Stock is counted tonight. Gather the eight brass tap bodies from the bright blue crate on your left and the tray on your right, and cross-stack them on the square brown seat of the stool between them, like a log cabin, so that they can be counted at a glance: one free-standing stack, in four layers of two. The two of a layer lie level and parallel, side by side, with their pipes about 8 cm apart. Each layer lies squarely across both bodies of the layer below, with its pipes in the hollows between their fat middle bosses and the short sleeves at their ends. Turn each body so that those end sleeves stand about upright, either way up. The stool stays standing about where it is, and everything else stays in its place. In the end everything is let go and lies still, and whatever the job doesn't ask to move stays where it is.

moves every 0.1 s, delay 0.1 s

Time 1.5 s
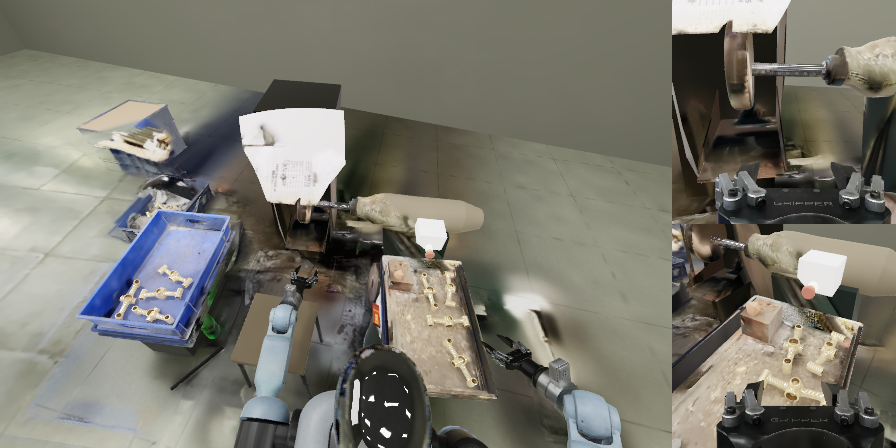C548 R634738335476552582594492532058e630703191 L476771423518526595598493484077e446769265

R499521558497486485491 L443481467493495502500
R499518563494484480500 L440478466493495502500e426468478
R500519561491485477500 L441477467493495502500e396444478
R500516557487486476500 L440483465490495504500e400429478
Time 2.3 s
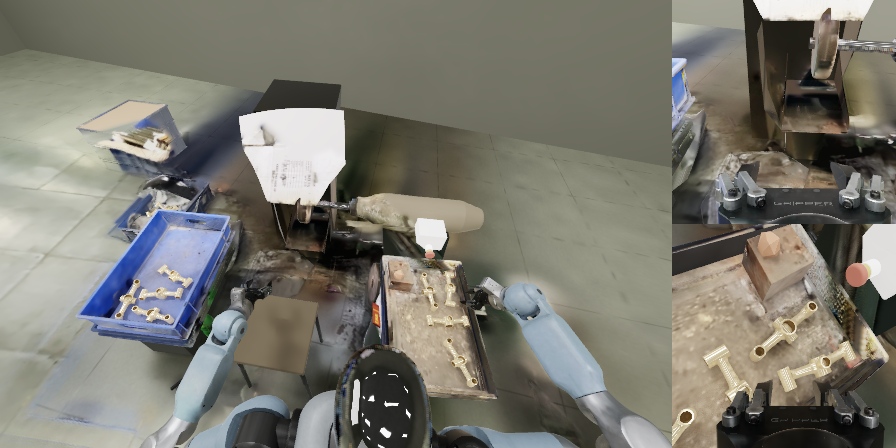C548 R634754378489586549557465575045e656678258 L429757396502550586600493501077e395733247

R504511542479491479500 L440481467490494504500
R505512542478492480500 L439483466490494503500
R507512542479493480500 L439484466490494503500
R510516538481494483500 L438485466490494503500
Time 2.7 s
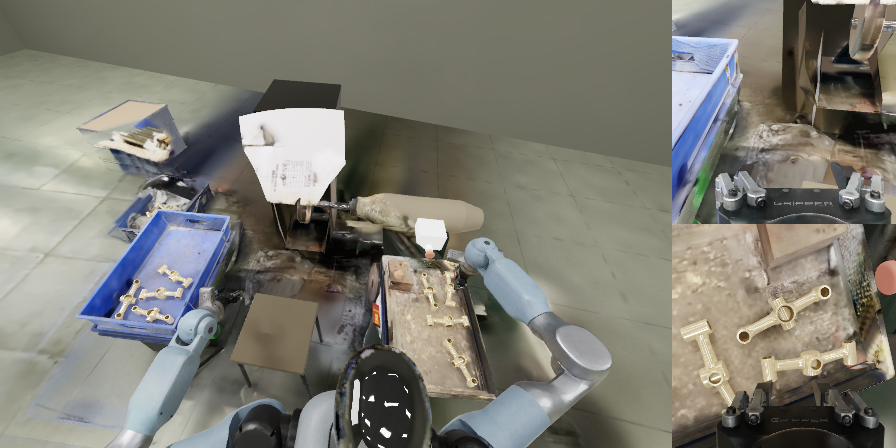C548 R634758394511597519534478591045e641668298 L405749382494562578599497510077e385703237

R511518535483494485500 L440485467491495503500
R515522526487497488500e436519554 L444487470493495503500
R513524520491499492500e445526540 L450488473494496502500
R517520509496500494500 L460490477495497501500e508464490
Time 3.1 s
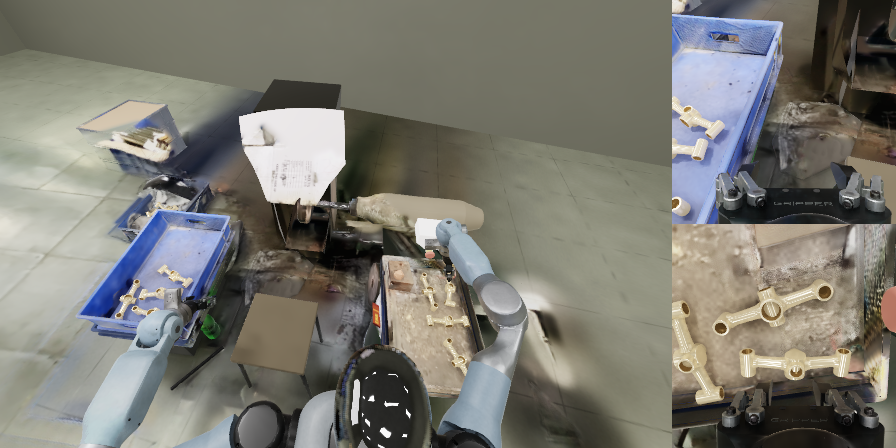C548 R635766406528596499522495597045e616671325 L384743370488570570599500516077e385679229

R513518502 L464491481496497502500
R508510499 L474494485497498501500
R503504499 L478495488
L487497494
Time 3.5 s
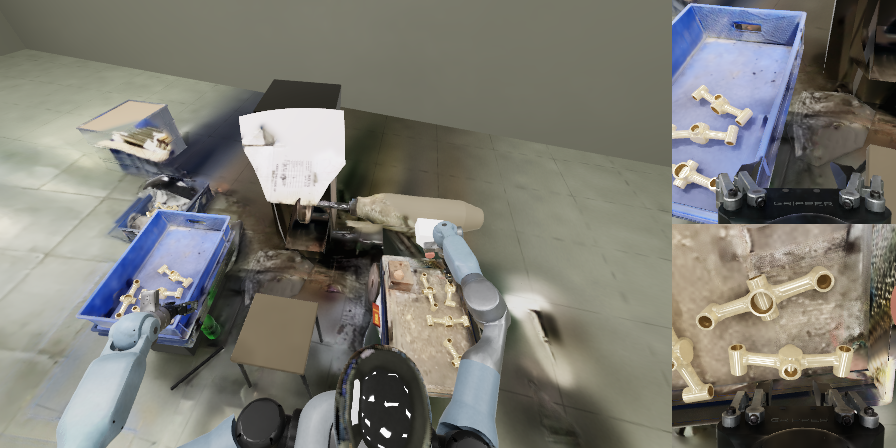C548 R639772407532595497522496597045e610676329 L372739363486573567598502519077e388668226

Re496498502 L494499498
Re496498502
R502497501
R500499501
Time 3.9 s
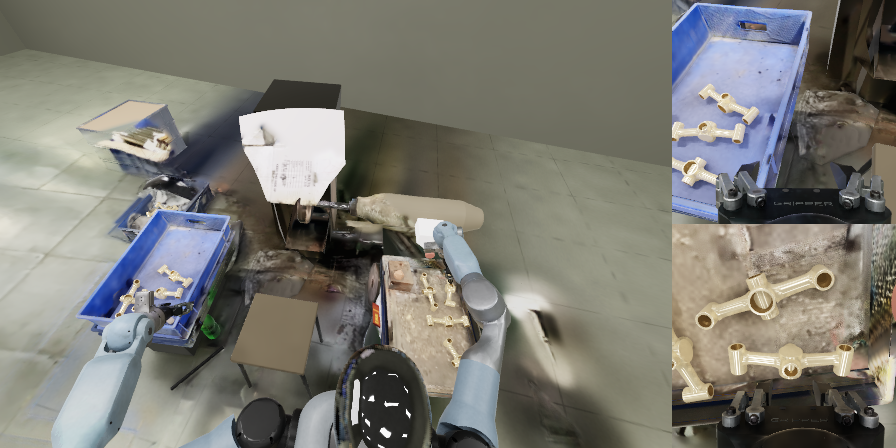C548 R640772407532595497522496597045e609676329 L369739362485573566598503519077e388667225

R499500501
hold
hold
hold
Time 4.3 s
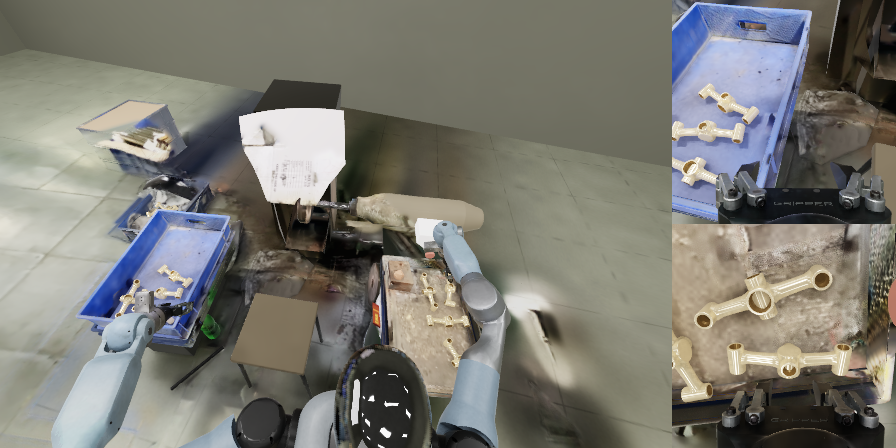C548 R640772408532595497522496597045e609676330 L369739362485573566598503519077e388667225

hold
hold
L489505505499499500467
L478510510499498500467
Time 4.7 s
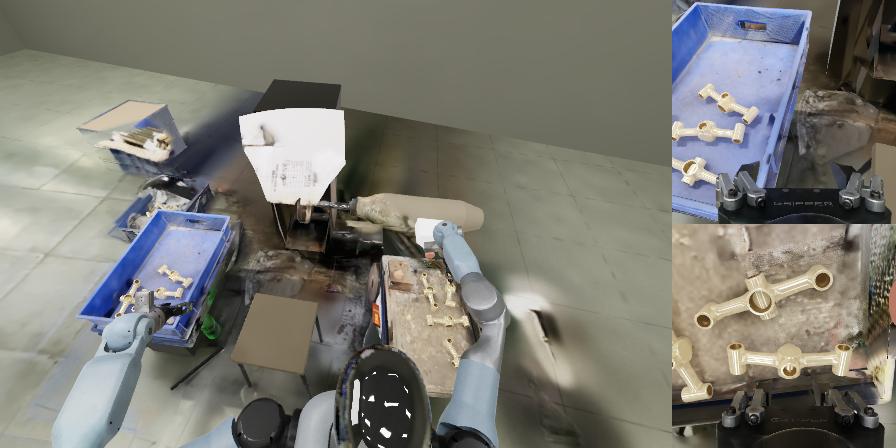C548 R640772408532595497522496597045e609676330 L369739362485573566598503520072e388668226

L463518517500496500477
L452524521500495499494e485524528
L442530523498493499500e484531536
L437529527499491498500
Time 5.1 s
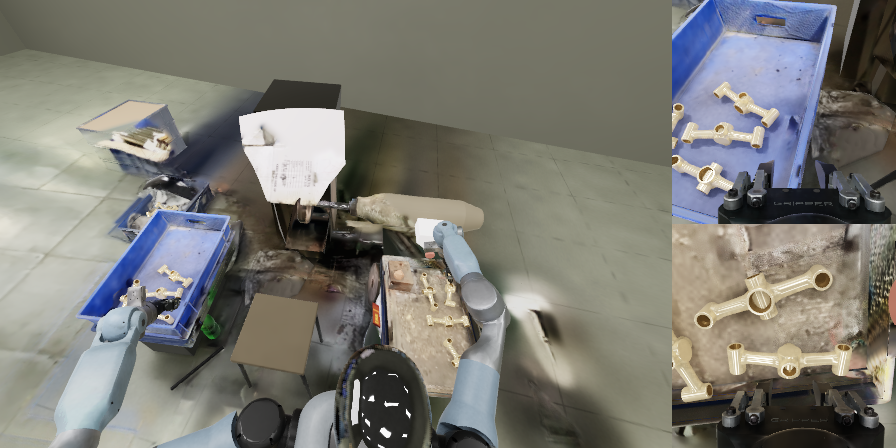C548 R640772408532595497522496597045e609676330 L354747370482574565597502524045e383673236

L436529528499491498500
L435530526499491499500e491521550
L442531523499492500500e495520548
L450528522500493500500
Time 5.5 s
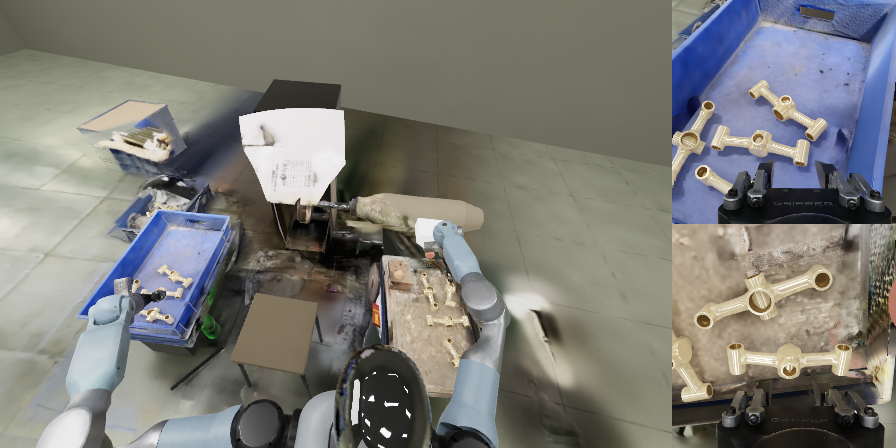C548 R640772408532595497522496597045e609676330 L330760382477576562594500534045e379681255

L462527519500495500500
L470528514499496500500
L481526509499497500500
L488521507
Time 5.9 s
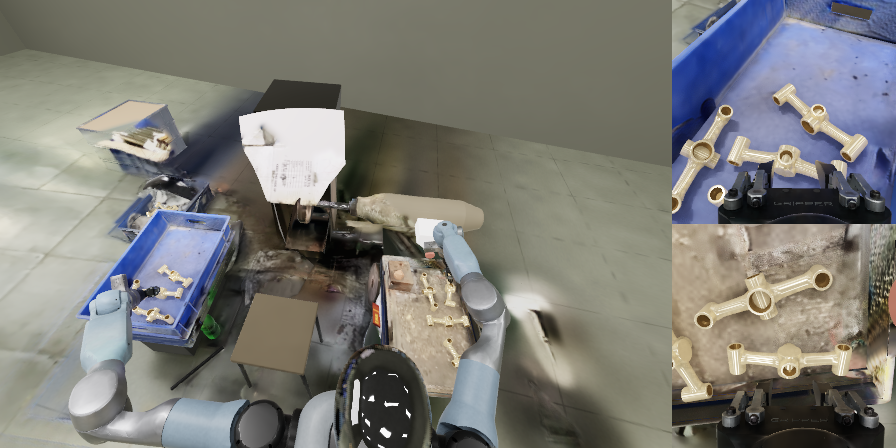C548 R640772408532595497522496597045e609676330 L318770391475575561592499539045e379685272

L494513502
L497505500
L498501499
hold
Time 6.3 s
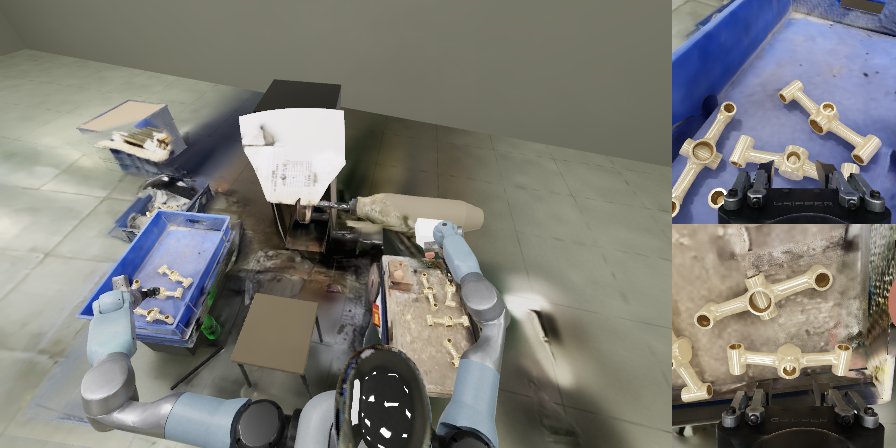C548 R640772408532595497522496597045e609676330 L315774392474576560591500541045e380686278

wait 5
L499508504
L498516509
L496521510
L493521510
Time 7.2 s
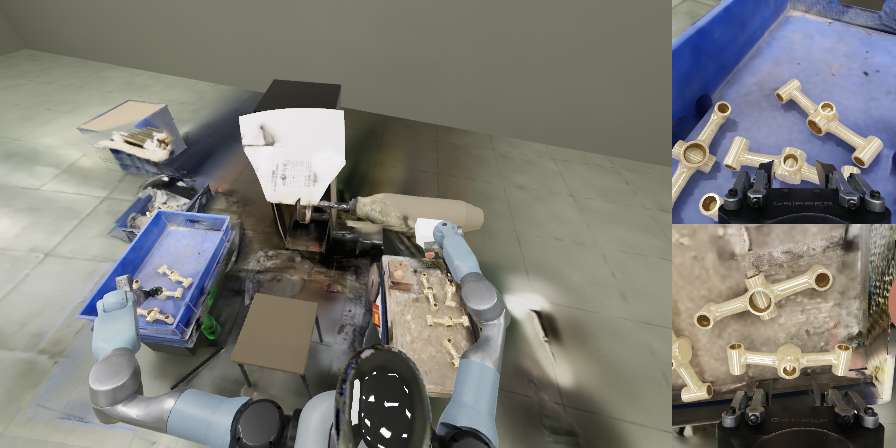C548 R640772408532595497522496597045e609676330 L316778395474575561592499540045e381688282

L492517507
L493513506e509502526
L494508503e506497519
L494502500
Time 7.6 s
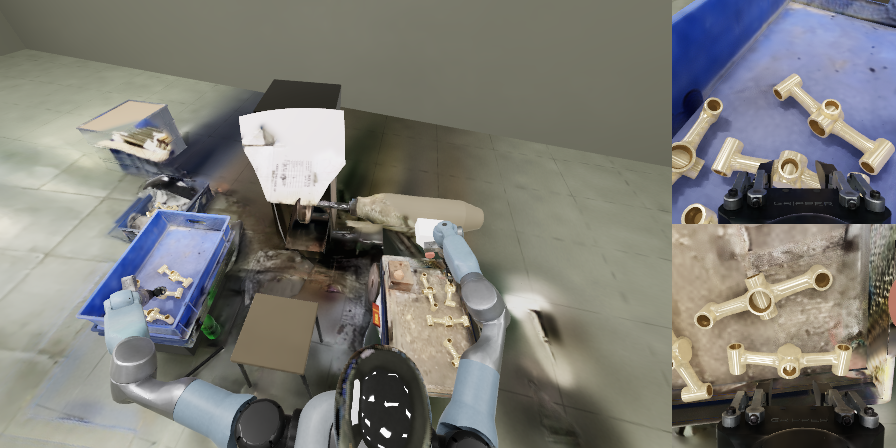C548 R640772408532595497522496597045e609676330 L315785399475576560591498540045e383690291

L496499499500501501460
L498499500500501500460
L499500499499500500467
L499500499500499500478
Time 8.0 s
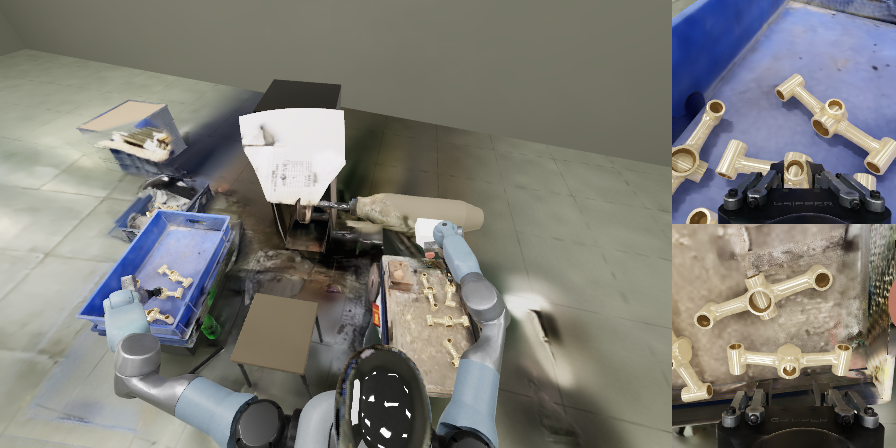C548 R640772408532595497522496597045e609676330 L313785399475576560592499539024e384690294

L499500500500500500477
L500500500500500500477
hold
hold
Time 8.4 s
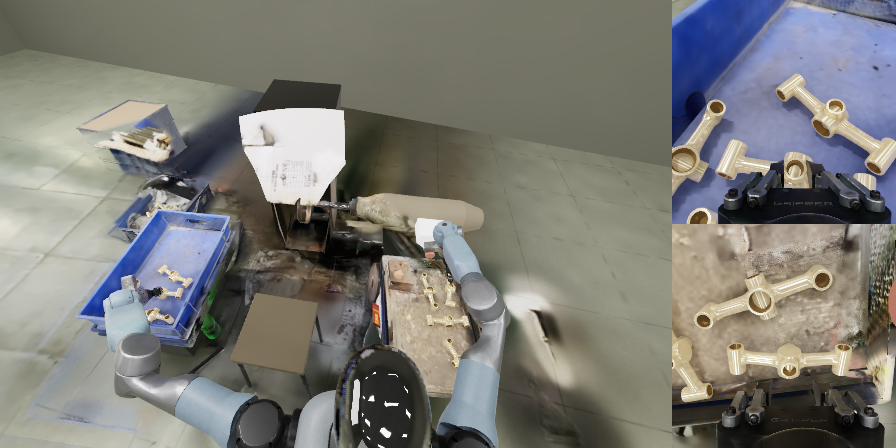C548 R640772408532595497522496597045e609676330 L313785399474576560592500540024e384690294

hold
hold
L500488499499500501490
L499477499
L491468501497502507490
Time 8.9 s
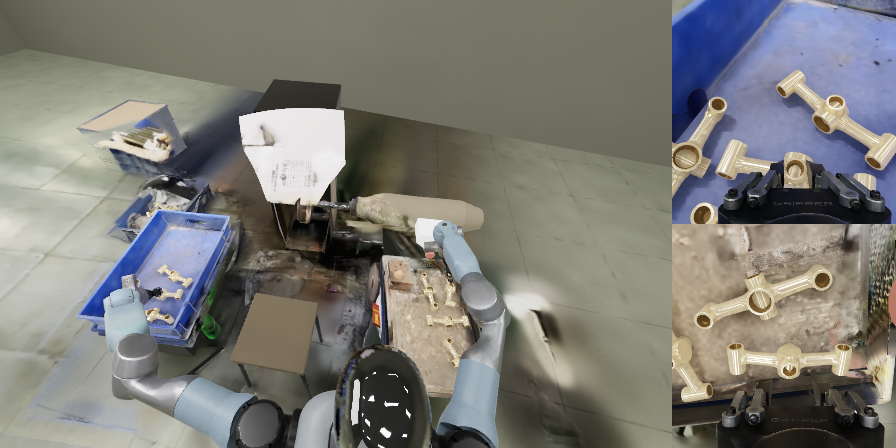C548 R640772408532595497522496597045e609676330 L313784397474577558592502540024e384689292

L485468499494504513490
L482478498492505517490
L480489497490506520490
L483495498489506519490
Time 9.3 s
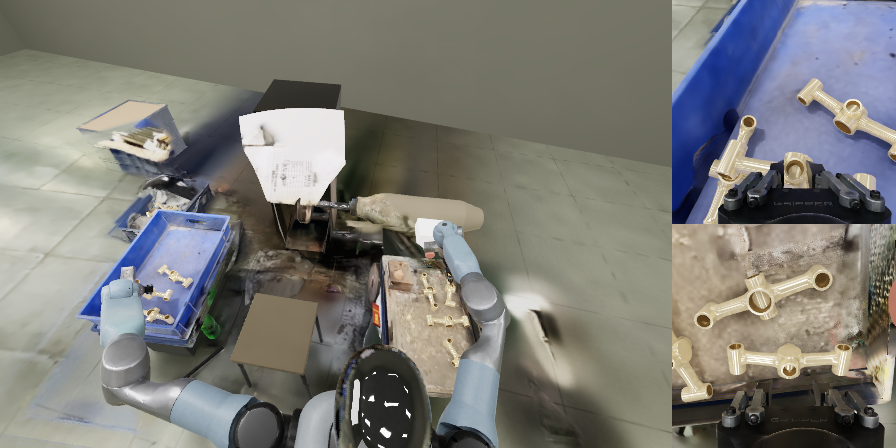C548 R640772408532595497522496597045e609676330 L306776394460577550591526532024e383684290

L487494501491505516490e504492510
L488492503493505516490e503492510
L486490503493505516490
L487488505493506516490
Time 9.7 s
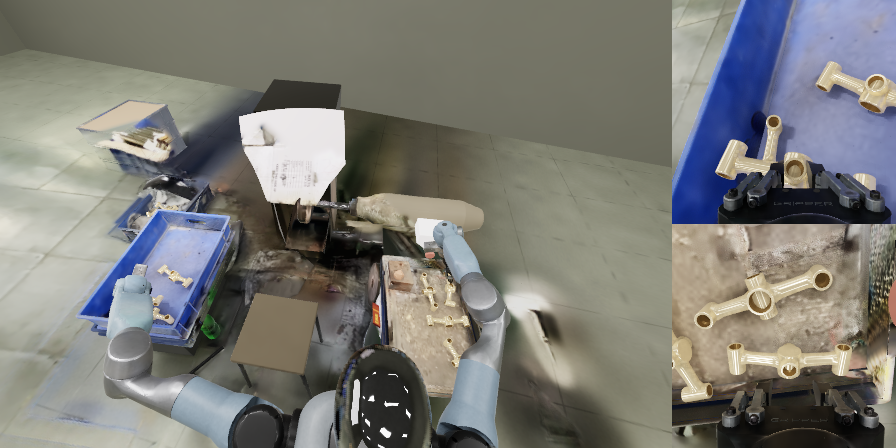C548 R640772408532595497522496597045e609676330 L299775392445572543583551520024e384682292

L488485508494506516490
L488482509495506516490
L489480511494507516490
L490477514494508518490
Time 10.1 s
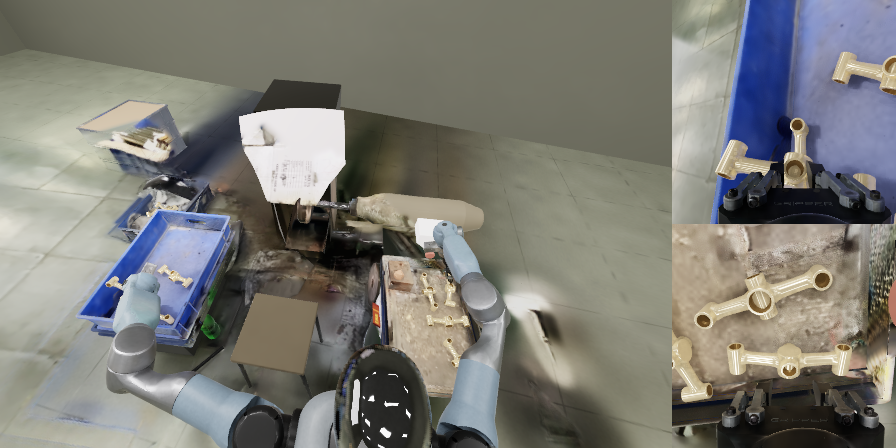C548 R640772408532595497522496597045e609676330 L294770393433562541570571507024e384681295

L491473517495508519490
L495467523494511523490
L498460528494513526490
L506456535494515527490e507489514
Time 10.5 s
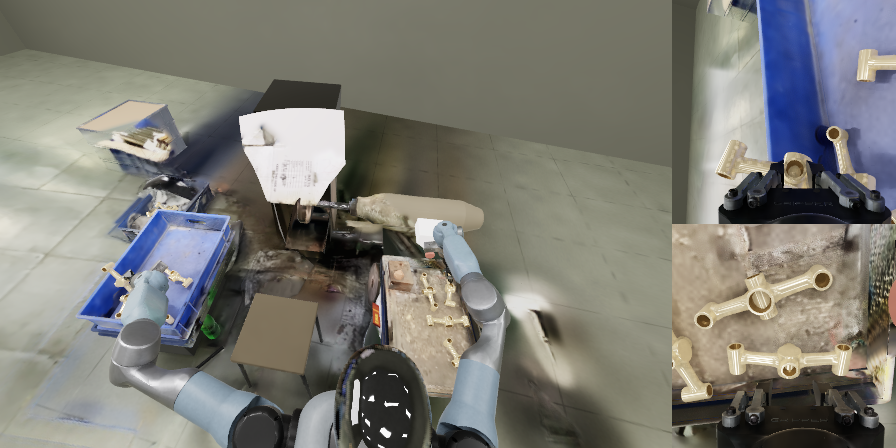C548 R640772408532595497522496597045e609676330 L290759400423544546545589491024e386680298

L511453539494516528490e509488517
L520450545495518529490
L527450546496519529490
L537455545497519527490
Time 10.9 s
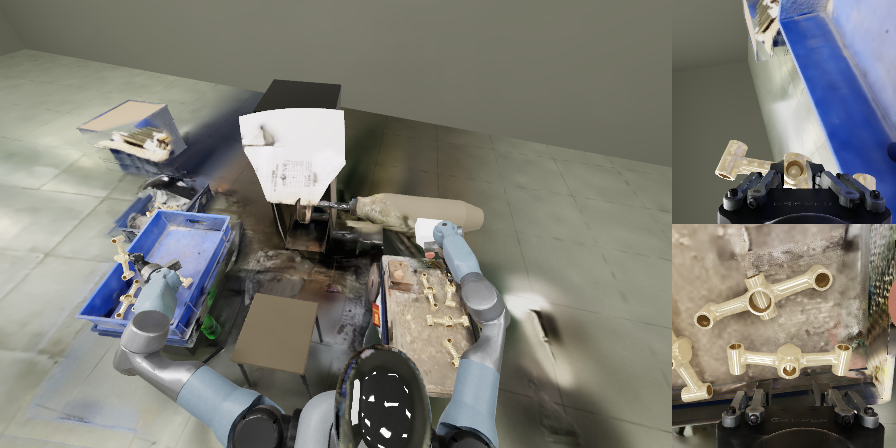C548 R640772408532595497522496597045e609676330 L295741416423517562502597476024e389676303

L543457544498519526490
L549462542498519524490
L552465540498519523490
L557469536499520522490
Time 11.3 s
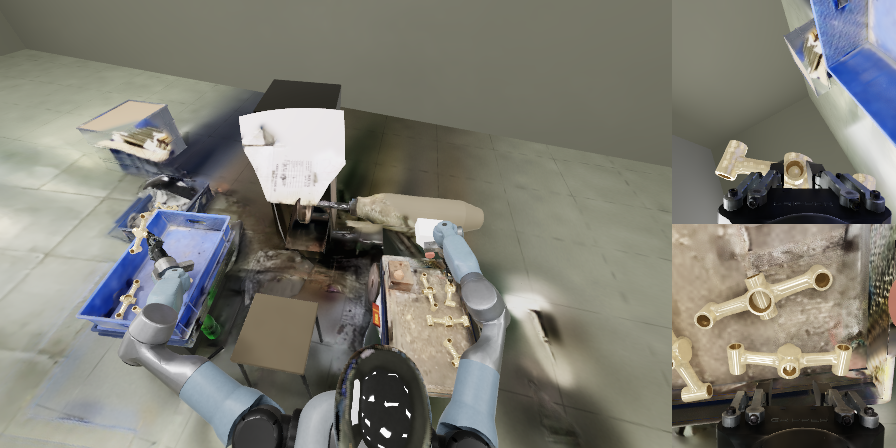C548 R640772408532595497522496597045e609676330 L314726433442495581460589477024e391674307

L560472533499520521490
L563479528499520520490e511489513
L566482524500520519490e512490514
L568487520499520518490
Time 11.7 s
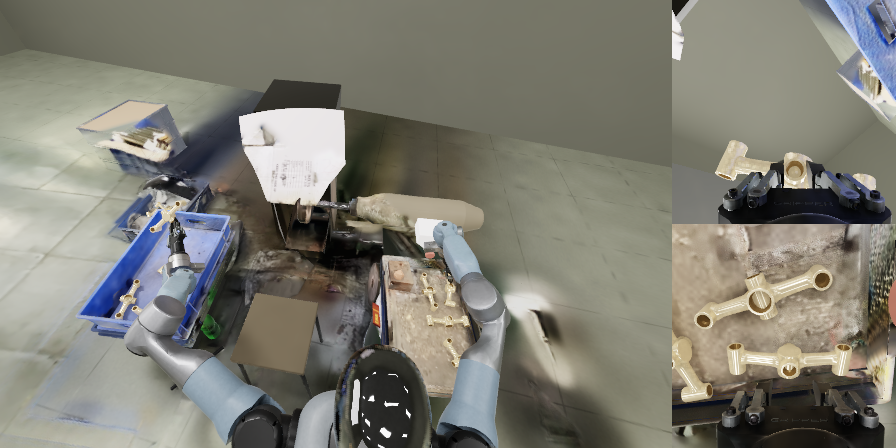C548 R640772408532595497522496597045e609676330 L340718446472485595431572491024e395671312

L568490517499520517490
L569493512500520517490
L570496509500521517490
L569503502499521516490
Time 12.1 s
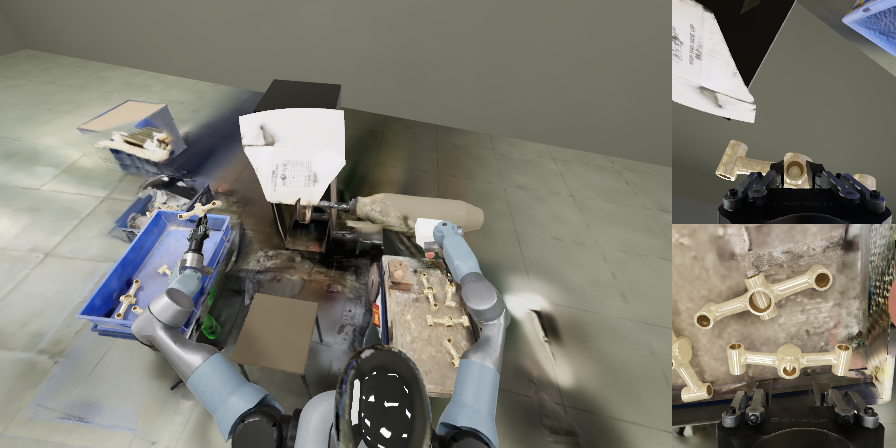C548 R640772408532595497522496597045e609676330 L369717452506485599416553513024e399668316

L568506496498521515490
L566511490498521514490
L565511487499521513490
L562516482498521513490
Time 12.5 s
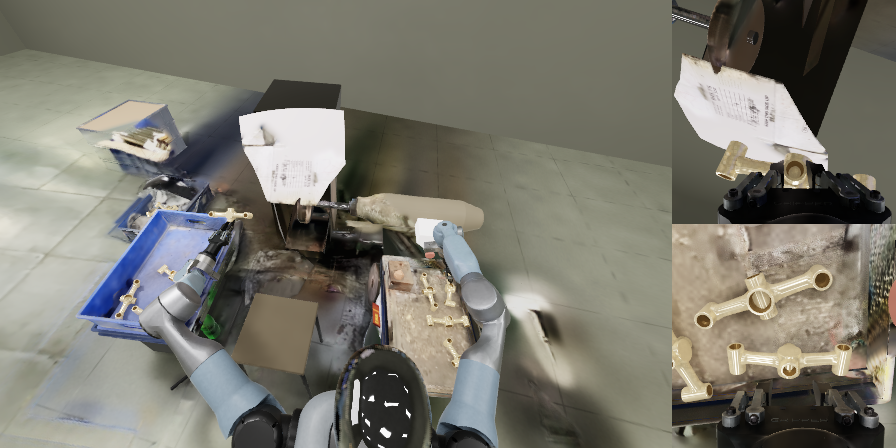C548 R640772408532595497522496597045e609676330 L398724449539494592415535539024e402666320

L561518479497522513490e505495504
L556520474497522513490e503495502
L552518470497522512490
L547522463496522512490
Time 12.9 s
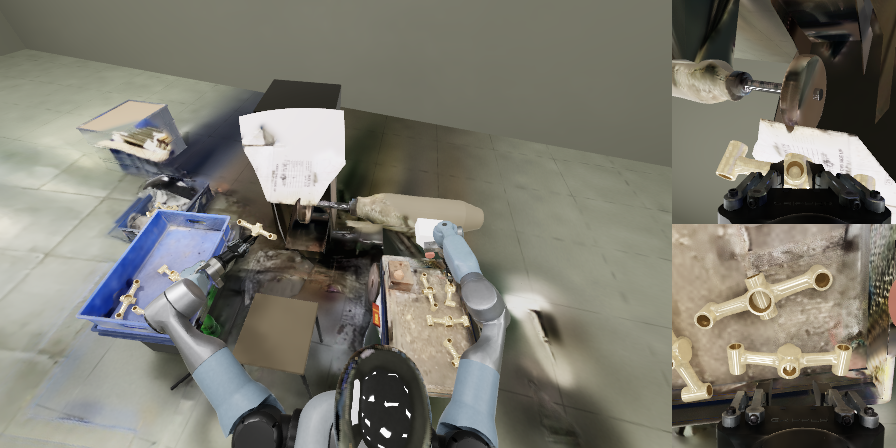C548 R640772408532595497522496597045e609676330 L424735437567510574427523564024e405664322

L543525459496522511490
L537528455495522511490e499498498
L535530453495522512490e497498497
L526524452495521510490
